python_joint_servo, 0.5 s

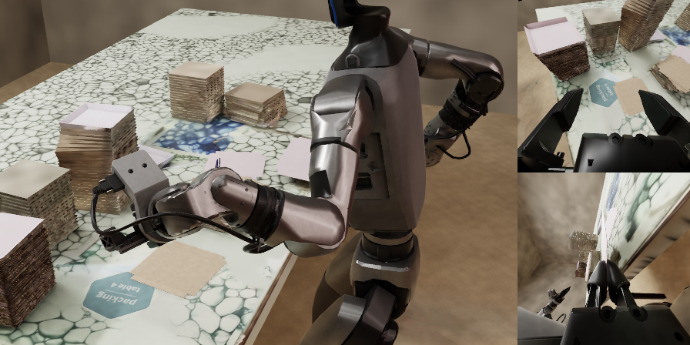R joints 64 -23 6 -17 85 -2 57, 61 -170 41, 97 22 -10, -4 -26 -96, 0. L joints 1 58 53 -1 -11 46 -85, 231 340 147, 71 -42 -57, -48 -88 5, 82. Camera -174 975 620, 30 -83 -47, -94 -33 0
right.servo_j([1.112, -0.406, 0.101, -0.294, 1.484, -0.036, 1.004])
right.gripper.move(0.000)
left.servo_j([0.024, 1.010, 0.932, -0.017, -0.193, 0.802, -1.477])
left.gripper.move(0.082)

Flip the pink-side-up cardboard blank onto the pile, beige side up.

right.servo_j([1.005, -0.293, -0.069, -0.605, 0.651, -0.349, 0.702])
